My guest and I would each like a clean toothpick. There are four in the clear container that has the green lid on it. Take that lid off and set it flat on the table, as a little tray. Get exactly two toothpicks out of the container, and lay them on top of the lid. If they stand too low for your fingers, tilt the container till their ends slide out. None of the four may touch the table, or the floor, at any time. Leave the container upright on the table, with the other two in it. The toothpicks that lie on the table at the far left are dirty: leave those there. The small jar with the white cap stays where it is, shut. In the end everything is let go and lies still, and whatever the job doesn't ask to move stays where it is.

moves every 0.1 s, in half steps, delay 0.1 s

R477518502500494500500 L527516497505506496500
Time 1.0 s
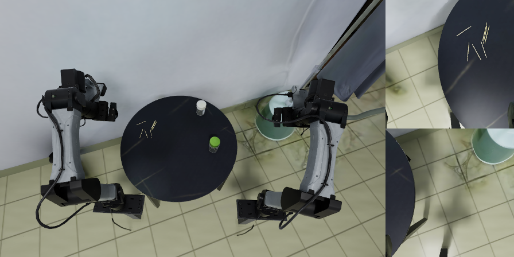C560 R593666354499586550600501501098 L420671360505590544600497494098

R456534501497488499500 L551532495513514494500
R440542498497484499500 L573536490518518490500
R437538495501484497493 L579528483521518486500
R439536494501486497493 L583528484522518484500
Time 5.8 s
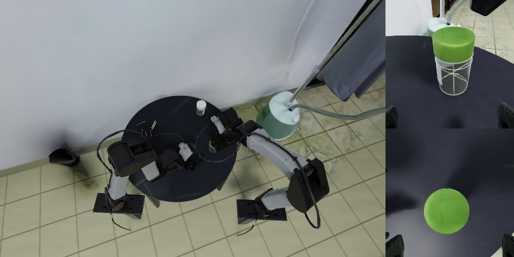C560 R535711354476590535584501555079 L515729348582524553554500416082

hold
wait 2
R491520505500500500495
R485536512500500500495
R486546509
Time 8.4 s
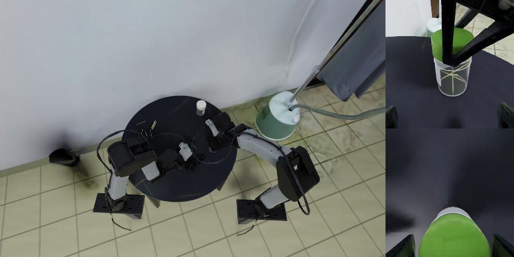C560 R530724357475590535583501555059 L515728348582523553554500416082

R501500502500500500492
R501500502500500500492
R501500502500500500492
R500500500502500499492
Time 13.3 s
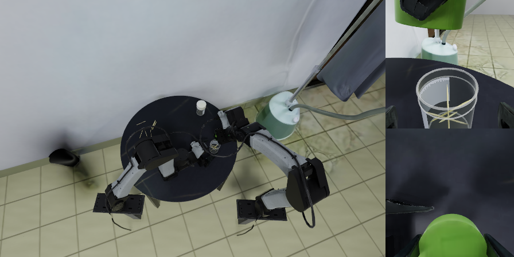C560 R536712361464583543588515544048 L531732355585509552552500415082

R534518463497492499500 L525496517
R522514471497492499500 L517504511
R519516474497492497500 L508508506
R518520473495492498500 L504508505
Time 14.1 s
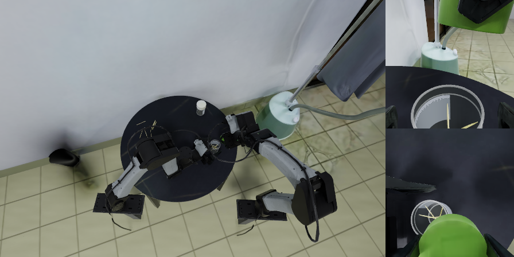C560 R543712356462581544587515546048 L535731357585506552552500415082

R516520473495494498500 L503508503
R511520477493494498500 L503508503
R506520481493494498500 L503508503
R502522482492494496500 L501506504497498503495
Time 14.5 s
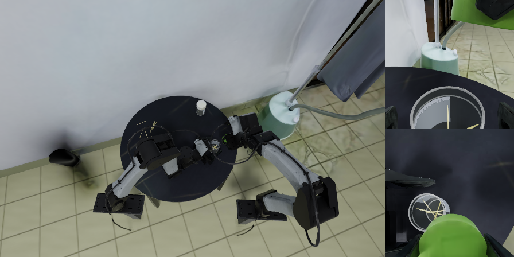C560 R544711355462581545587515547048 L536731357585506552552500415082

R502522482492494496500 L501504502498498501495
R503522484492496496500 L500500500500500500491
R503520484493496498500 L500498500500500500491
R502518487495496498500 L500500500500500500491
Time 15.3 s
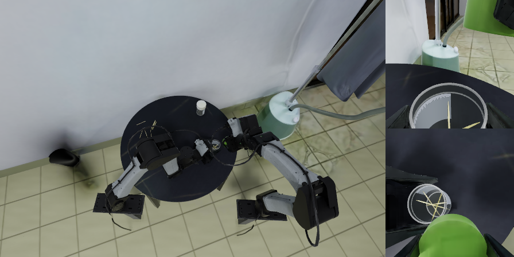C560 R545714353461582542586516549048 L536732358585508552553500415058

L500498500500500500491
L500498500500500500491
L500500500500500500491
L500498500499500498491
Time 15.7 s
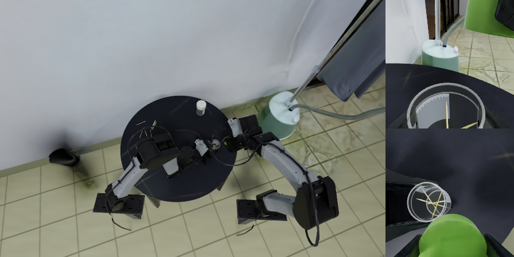C560 R545714353461582542586516549048 L536732358585508552553500415048

L500498500500500500495
L500498500500500500495
L500498500500500500495
L500498500499500498505
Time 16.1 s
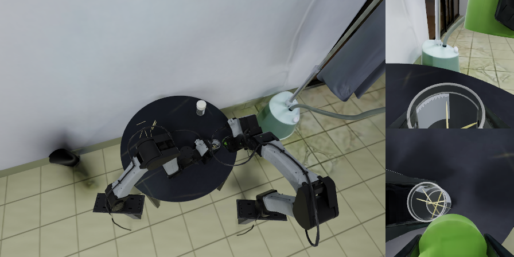C560 R545714353461582542586516549048 L536732358585508552553500415048

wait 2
L500494500
L500488500
L496482508510502505500
L491478516519504512500
L485468524532506519500
L479456531542506523500
L475450536547506524500
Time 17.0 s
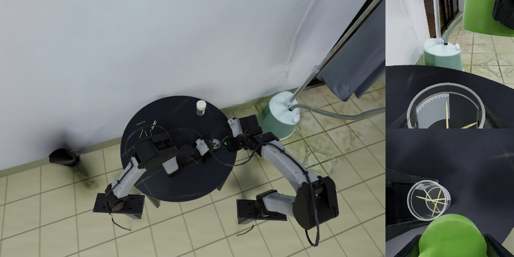C560 R545714353461582541586516549048 L535731360584511552551512415048

L477444531551510525500
L476448528551512525500
L475454526552512526500
L475458526552512526500
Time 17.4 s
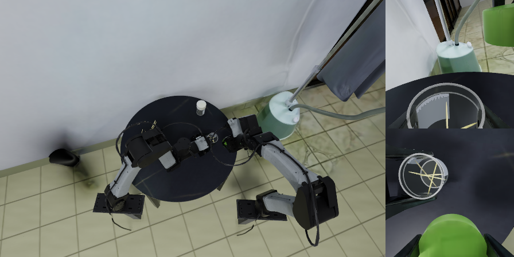C560 R545714353462583541586516549048 L532725365585511552546534418048

L474458524552512526500
R490504508501498502500 L475460526551512525500
R480506515503496503500 L477460525551512525500
R471508521506496504500 L477464525551512525500
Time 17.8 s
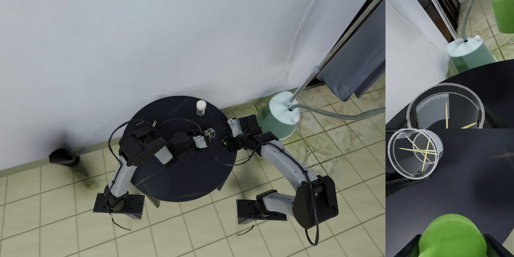C560 R544715354461582542586516549048 L528722370585512551535559427048

R467506520506494506500 L479462526553512524500
R466508518505494507500 L478460529554512521500
R467508516503494508500 L479460531556512521500
R465508516503494508500 L481460532556512521500
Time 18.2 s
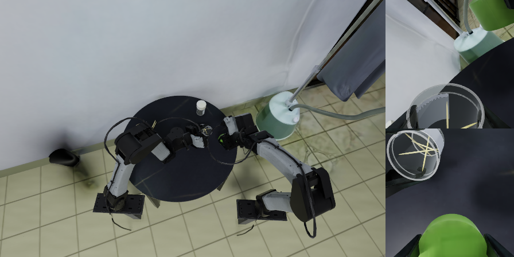C560 R540716358458580544584516552048 L525721374586512550523577441048

R464508517505494509500 L481464530556512521500
R464506517505494509500 L481468530556510521500
R465508514503492508500 L479472531557508523500
R465508516503492508500 L480476533554508521500
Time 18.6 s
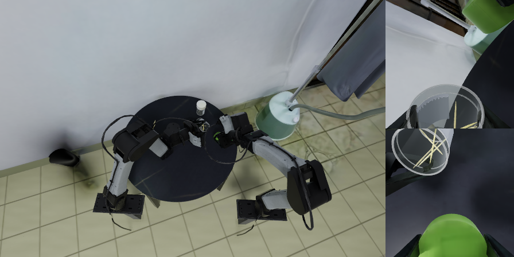C560 R535718361454577545582517555048 L522719378586510549513590458048

R462506519505492509500 L479480531552506522500
R470498512505494507500 L486486522539506516500
R472496512502496506500 L488492515534506513500
R473496514505496507500 L492494513530506513500
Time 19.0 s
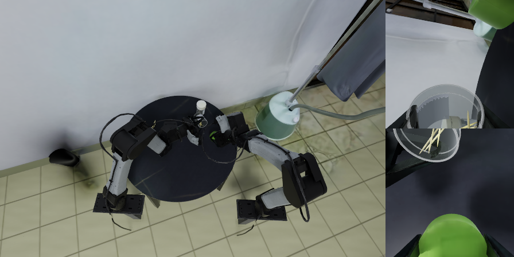C560 R531720363451575544580518558048 L520717382586508550503598478048

R472494518505496507500 L490498514527504512500
R477490512504496505500 L489500512520502508500
R477488512504496505500 L491504510515502507500
R474482517507496508500 L493504509513502506500
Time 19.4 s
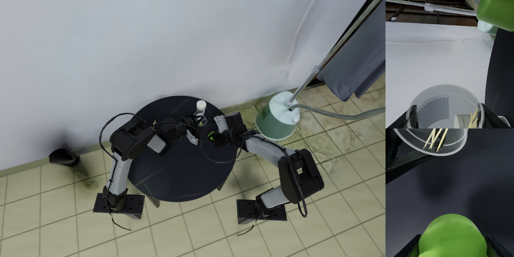C560 R529722364450575544579518559048 L520716382587507549498599490048

R473484520507496508500 L493504509512502504500
R473484520507496508500 L493504509512502504500
R476484517505496507500 L493504509510502503500
R480480515505498507500 L493502509508502504500
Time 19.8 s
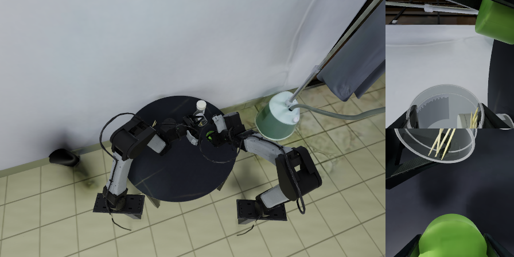C560 R527723365448573544578519560048 L520716382587507550496600493048

R482476515506498504500 L493500509507502502500
R482474515506498506500 L493500509
R483474517506498506500 L494502506
R484474516506500506500 L498504501
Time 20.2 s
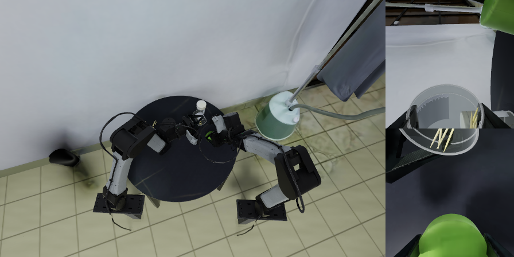C560 R527723366447573544577520560048 L519716384587506549495600496048

R488478513506500504500
R492486507
R495492504
R499494503
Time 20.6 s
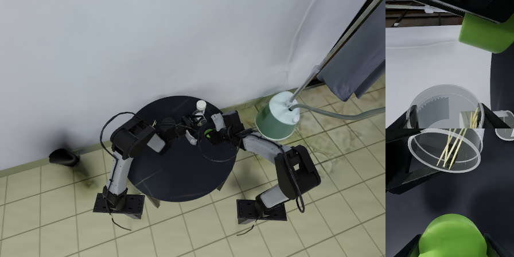C560 R525721367446571545577520561048 L519717383587506549495600497048

R499496503
hold
hold
hold
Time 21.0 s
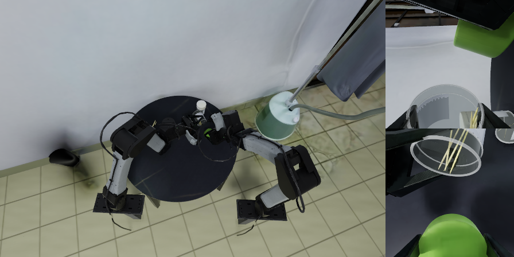C560 R525720367446571545577520561048 L519717383587506549495600497048

hold
R488504508 L498500501503500503500
R476506515 L498500501508500504500
R469512519 L498500501511500507500
R471516521 L500500500513500508500
R484514516 L500500500511500507500
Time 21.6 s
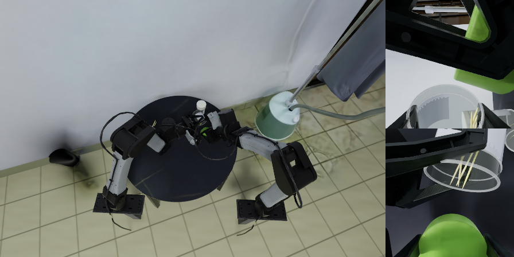C560 R520721369444570544575521563048 L519716383587506549493600500048

R495514515 L500502500513500508500
R502516512 L500502500516500509500
R503514509 L500502500518500510500
R506512506 L500500500519500512500
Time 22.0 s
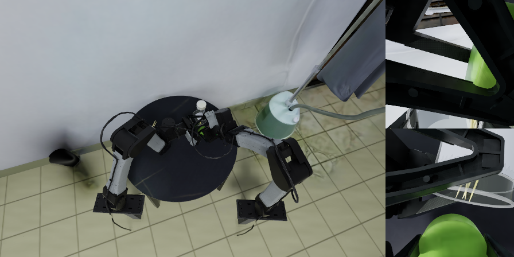C560 R518722371444570544575521562048 L519716383587506549489599507048

R506508504 L500500500519500512500
R506506504 L500500500519500512500
R506508504 L500500500519500512500
R506508504 L500500500519500512500
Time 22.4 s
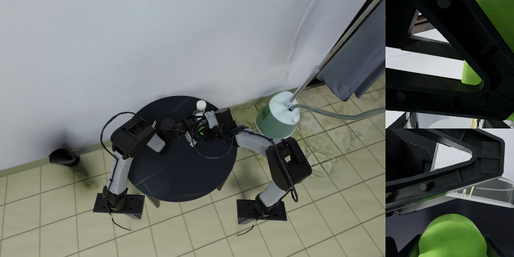C560 R518722371444570544575521562048 L519717383587506549484597517048

R506506504 L500500500517500511500
R503504503 L500500500517500511500
R503500501 L500500500514500510500
R502498499 L500500500512500509500
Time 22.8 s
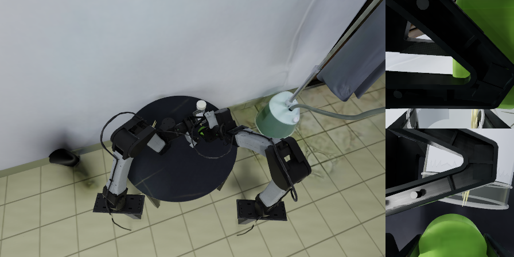C560 R518723372446571545576520561048 L519717383587506549479594526048

R502498495 L500500500508500506500
R502496495
R502494495 L500500500497500499500
R504494492 L500500500492500496500
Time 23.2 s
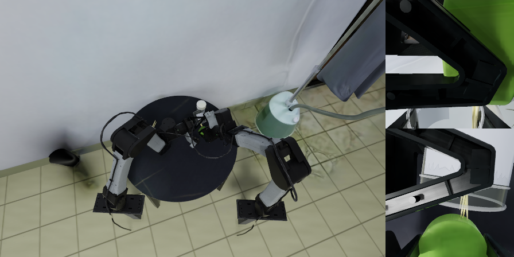C560 R518723372446571545577520561048 L519717383587506549477593529048

R503492490 L500500500487498494500
R505490490 L500500500485498493500
R507488485 L500500500482498491500
R509486482 L500500500482498490500
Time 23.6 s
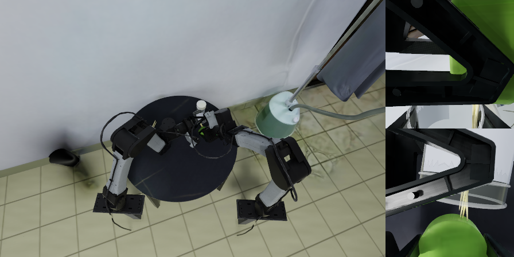C560 R518723372446571545577520561048 L519717383587506549479594526048

R509482478 L500500500479498488500
R512482475 L500500500479498488500
R512490475 L500500500482498491500
R514498472 L500500500482498490500
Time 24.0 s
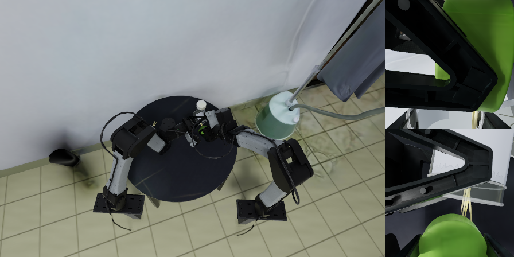C560 R519720371445570546577519561048 L519717383587506549483597518048

R513502470 L500500500479498488500
R514502472 L500500500474498486500
R511502477 L500500500471498485500
R509504478 L500500500471498485500
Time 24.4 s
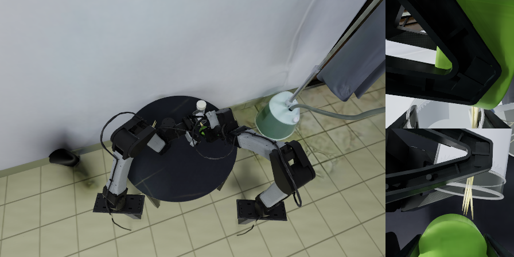C560 R519720370445570546577519561048 L519717383587506549488599510048

R509506478 L500500500474498486500
R509506478 L500500500480498490500
R507502485 L500500500487498494500
R503500490 L500500500492500496500
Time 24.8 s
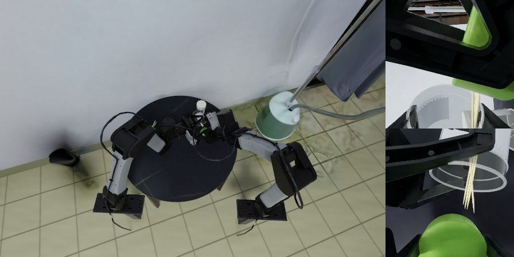C560 R520720368446571545577520561048 L519717383587506549494600500048

R502500495 L500500500493500498500
L500500500495500498500
hold
hold
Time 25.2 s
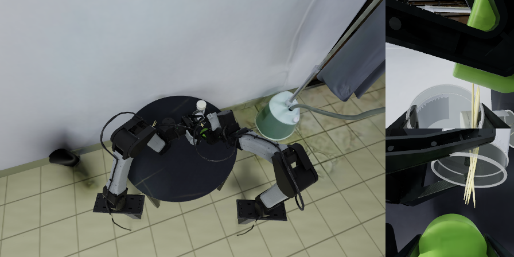C560 R520720367446571545577520561048 L519717383587506549495600498048

hold
hold
R522512501494506489500
R545524501488512477500
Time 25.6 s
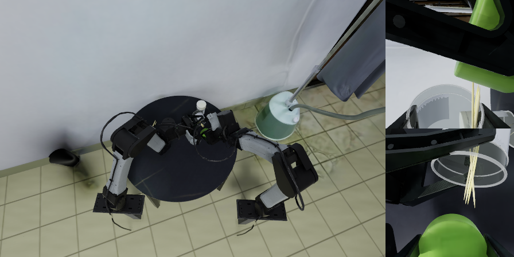C560 R521721367446572544577520561048 L519717383587506549495600497048

R564526514491514474500
R569516533497514473500
R578514547500514475500
R578518549497512473500
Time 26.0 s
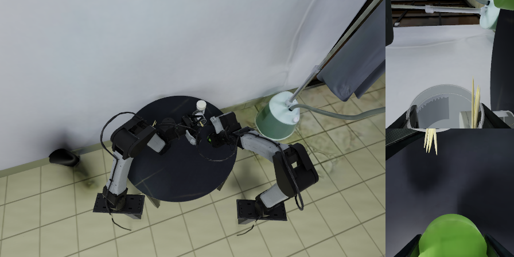C560 R530727364460582539583515554048 L519717383587506549495600497048

R575526544495510474500
R567526540496508476500
R555520536499506479500
R540520530501504485500
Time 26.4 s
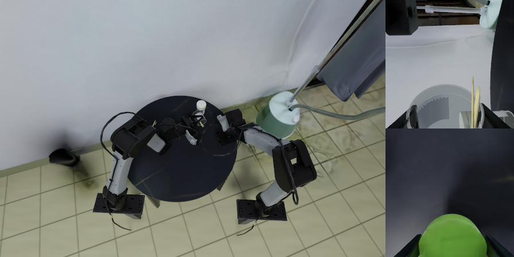C560 R543731368474589537588506547048 L519717383587506549495600497048

R529524524500502489500
R522526520499500492500
R520528516500500494500
R515524514
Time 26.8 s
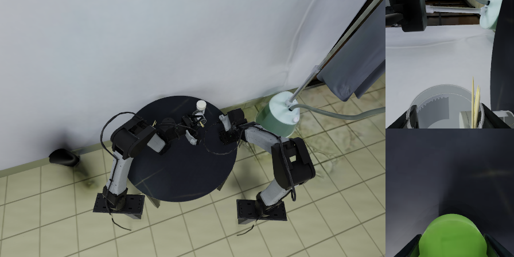C560 R546733370477590538589503546048 L519717383587506549495600497048

R513528508
R512534504496500495500
R513540502496500495500
R511536502496500495500
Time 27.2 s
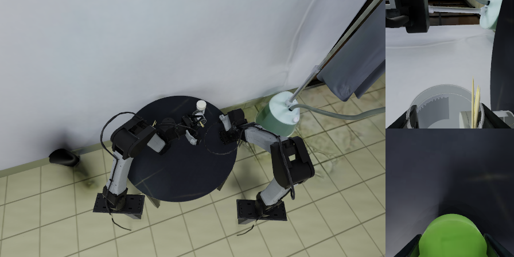C560 R546734370477589539589502546048 L519717383587506549495600497048

R513534500496500495500
R511530502
R511528502
R510524503496500495500
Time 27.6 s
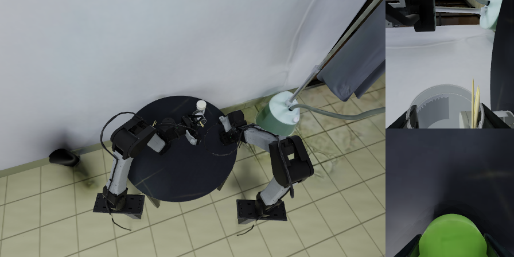C560 R546737370478589539589502546048 L519717383587506549495600497048

R510522503496500495518
R510522503497500497518
R510522503497500497511
R510516503
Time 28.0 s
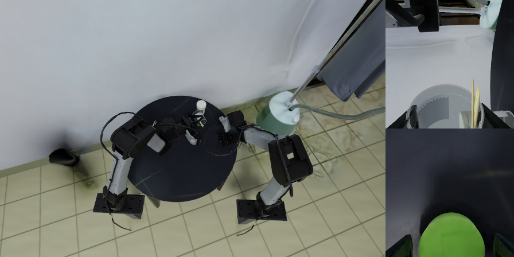C560 R547738370478590539589502546065 L519717383587506549495600497048

R507510502
R503504501
hold
hold
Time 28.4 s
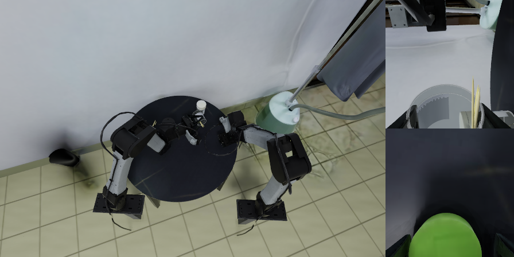C560 R548739371479590538589501546066 L519717383587506549495600497048

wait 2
R500482500
R500462500
R486448503501502508495
R467426520508502518495
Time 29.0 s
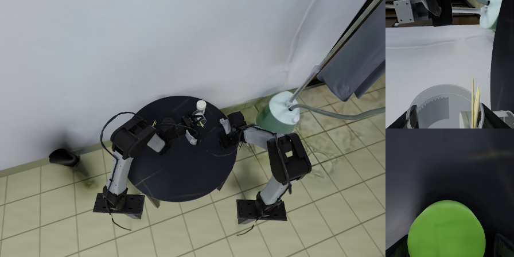C560 R549740368481592533589502546065 L519717383587506549495600497048

R441416525514504533491
R421418521511504545491
R408422515510506552491
R400424510507504557491
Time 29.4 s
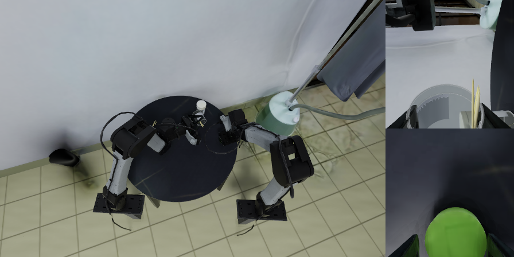C560 R544735369472589536590510543053 L519717383587506549495600497048

R400424505505504556491
R410432497503502550491
R426444494499500540491
R439452494497500529491
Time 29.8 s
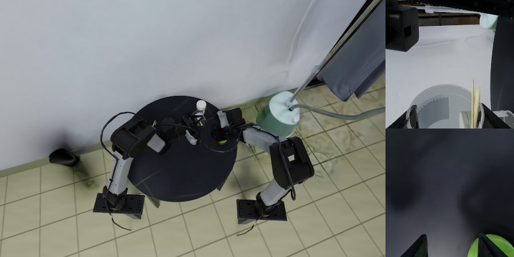C560 R533728372455580540586528542039 L519717383587506549495600497048

R446458498498500520491
R448458503501498515491
R453456510505498513491
R460458514504498511491
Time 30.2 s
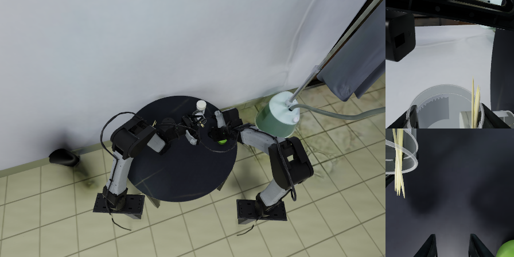C560 R528726371450578539585534540025 L519717383587506549495600497048

R463464515503498509491
R463468515503498509493
R466474512503498508500
R467476509503498508500
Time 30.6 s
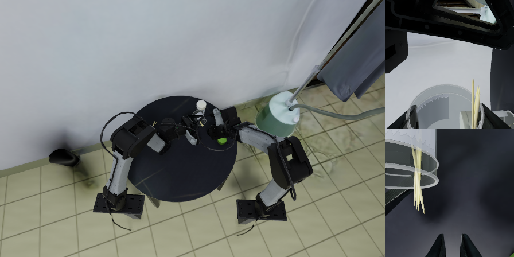C560 R525725372449576539584535541014 L519717383587506549495600497048

R468474511503498508500
R469472513505500507500
R471470514505500507500
R475472513505500507500
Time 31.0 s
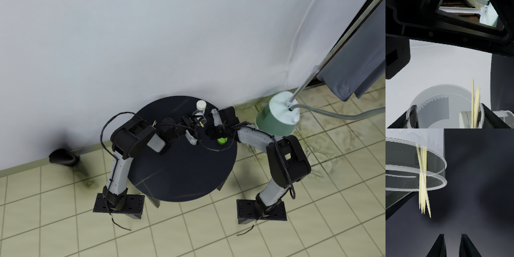C560 R523725372448577538584536541014 L519717383587506549495600497048

R477472514505500507500
R479472512504498505500
R479472512504498505500
R479472512504498505500
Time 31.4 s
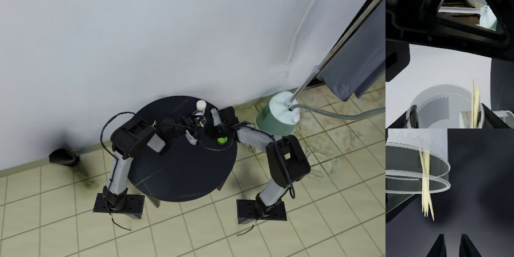C560 R523725372448576539584536541014 L519717383587506549495600497048

R486480507
R492492501
R495498498
R497498497
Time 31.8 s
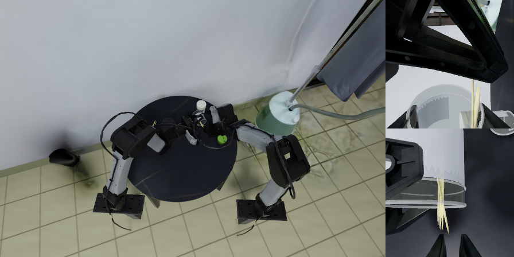C560 R521722374447575540583537542014 L519717383587506549495600497048

hold
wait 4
R497500503
R496500506
R498500505
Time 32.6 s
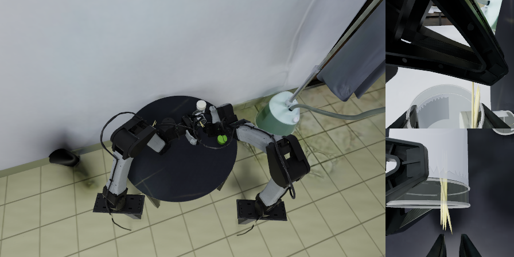C560 R520721374446575540583537542014 L519717383587506549495600497048

hold
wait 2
R499502503
R498502505
R498502505
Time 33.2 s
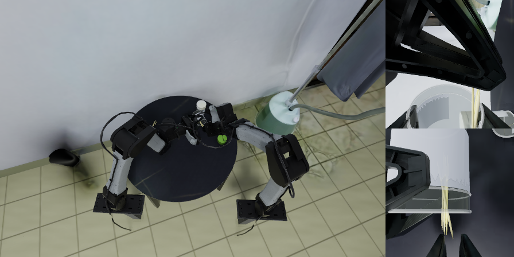C560 R520721374446575539583538542014 L519717383587506549495600497048

R498500505
R498500505
R498500505
hold
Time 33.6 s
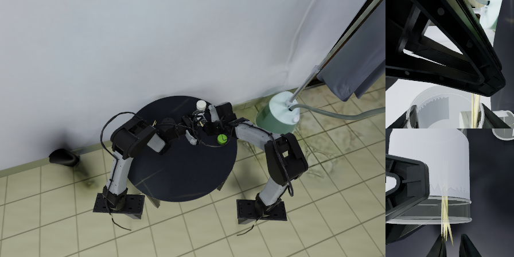C560 R519722375446575539583538542014 L519717383587506549495600497048

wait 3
R502500495
R505500490
R505500490
R505500490
R505500490
R505500490
R505502490
R505500490
R502496495
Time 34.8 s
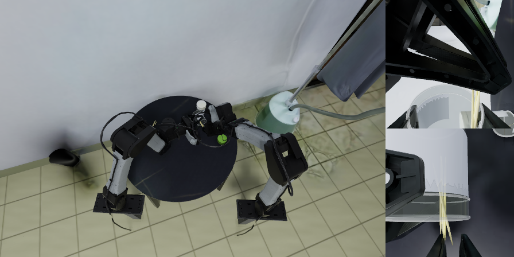C560 R520722375447575539583538541014 L519717383587506549495600497048

R502494499
R500496500
hold
hold
